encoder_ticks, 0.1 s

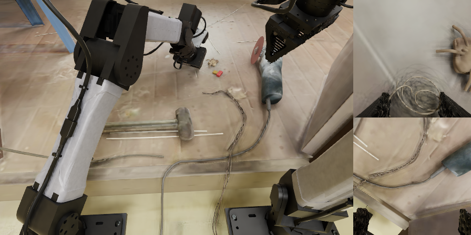R joints -11 87 93 -87 -8 -47, 282 -235 244, 16 12 -98, 60 -80 0, 79. L joints -28 147 118 -23 2 1, 557 -92 19, 52 -32 -80, -51 -86 1, 44. Camera -78 -10 483, 63 0 -78, -4 -100 -3
1922,3043,3101,1059,1951,1512,79,1730,3721,3388,1786,2071,2061,44

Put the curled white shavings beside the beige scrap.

1922,3043,3101,1059,1951,1512,80,1726,3740,3402,1787,2051,2049,2
